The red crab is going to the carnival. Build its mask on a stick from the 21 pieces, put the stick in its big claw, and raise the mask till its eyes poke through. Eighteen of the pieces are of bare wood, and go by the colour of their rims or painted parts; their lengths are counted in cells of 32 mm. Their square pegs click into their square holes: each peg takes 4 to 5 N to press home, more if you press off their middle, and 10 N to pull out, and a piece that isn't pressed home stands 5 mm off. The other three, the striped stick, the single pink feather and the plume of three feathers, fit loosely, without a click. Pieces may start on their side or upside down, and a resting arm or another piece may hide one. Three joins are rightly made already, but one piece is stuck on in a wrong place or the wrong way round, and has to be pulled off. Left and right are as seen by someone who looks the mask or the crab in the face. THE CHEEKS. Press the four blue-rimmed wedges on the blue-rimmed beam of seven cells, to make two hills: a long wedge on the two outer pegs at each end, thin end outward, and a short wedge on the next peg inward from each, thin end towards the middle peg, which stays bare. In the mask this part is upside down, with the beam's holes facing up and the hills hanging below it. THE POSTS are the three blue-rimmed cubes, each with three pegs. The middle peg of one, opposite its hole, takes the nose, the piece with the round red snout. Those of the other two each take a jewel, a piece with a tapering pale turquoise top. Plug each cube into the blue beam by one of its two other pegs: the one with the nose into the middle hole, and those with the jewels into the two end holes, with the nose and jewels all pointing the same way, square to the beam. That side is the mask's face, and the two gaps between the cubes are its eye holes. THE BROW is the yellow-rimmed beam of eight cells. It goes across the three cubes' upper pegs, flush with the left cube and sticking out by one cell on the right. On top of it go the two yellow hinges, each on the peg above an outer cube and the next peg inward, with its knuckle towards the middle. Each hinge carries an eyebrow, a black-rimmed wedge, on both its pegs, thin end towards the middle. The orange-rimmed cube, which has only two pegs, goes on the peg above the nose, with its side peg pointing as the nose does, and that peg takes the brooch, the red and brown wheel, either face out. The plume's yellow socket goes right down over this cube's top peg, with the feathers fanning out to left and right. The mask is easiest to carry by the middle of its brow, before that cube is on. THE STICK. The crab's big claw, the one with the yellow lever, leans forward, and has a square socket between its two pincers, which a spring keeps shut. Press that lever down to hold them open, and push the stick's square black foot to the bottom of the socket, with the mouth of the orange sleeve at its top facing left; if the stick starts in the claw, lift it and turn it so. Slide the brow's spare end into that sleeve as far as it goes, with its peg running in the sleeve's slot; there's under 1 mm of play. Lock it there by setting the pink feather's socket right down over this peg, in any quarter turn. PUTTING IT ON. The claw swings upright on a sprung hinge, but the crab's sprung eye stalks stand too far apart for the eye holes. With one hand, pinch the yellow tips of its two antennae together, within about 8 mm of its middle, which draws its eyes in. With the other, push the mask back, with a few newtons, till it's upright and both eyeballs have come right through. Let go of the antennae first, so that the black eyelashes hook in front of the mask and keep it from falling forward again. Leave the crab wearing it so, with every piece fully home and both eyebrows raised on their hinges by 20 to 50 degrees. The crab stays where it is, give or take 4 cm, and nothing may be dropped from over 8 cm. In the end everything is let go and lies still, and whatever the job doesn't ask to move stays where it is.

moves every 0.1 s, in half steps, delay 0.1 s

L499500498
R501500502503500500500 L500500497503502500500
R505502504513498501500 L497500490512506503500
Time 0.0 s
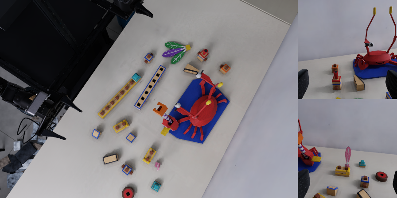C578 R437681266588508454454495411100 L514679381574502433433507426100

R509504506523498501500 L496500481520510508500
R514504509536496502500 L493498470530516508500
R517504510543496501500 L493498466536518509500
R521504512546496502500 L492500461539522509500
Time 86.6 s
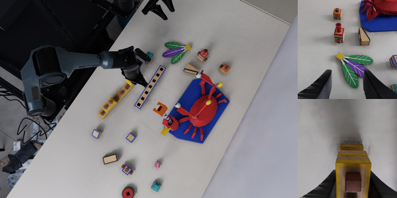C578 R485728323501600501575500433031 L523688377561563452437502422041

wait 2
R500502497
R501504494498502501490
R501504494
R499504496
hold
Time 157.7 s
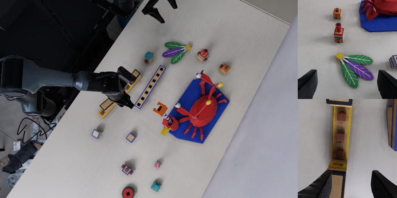C578 R473714298497600502579503438048 L523688377561563452437501422078

R569496524497488500500
R572500522498490497500
R571502520498490497500
R545496512498492497500
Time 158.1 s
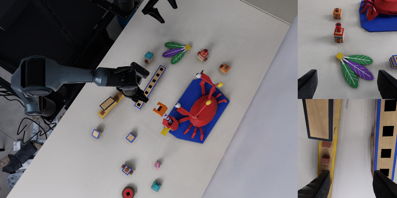C578 R485717303497600502582504443051 L523688377561563452437501422078

R539496509498494497500
R537498508496496495500
R541498505496496495500
R535496504496496495500
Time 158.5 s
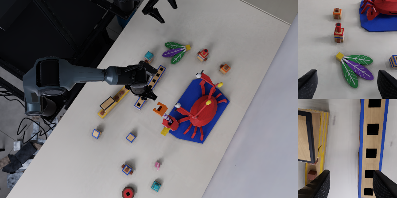C578 R494720306498600502583503445051 L523688377561563452437501422078

R530492503
R524490502
R517488500
R514488499
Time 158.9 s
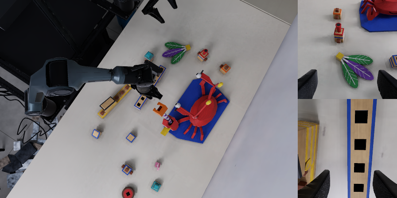C578 R498722307499600502584502445051 L523688377561563452437501422078

R514488499498498497500
R514488499
R514488499
R510486500
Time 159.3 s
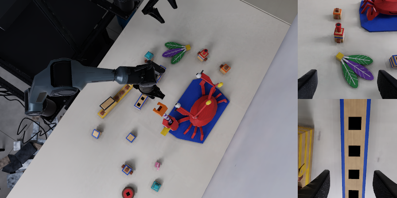C578 R500723307499600502584502445051 L523688377561563452437501422078

R504482499
R500480497
R500480497
R500480497
R500480497
R500480497
R500480497
R500480497
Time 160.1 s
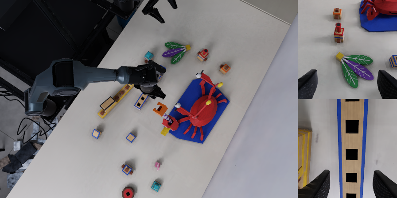C578 R501723307499600502584502446051 L523688377561563452437501422078

R500482497
R503484498
R503486498
R503488498
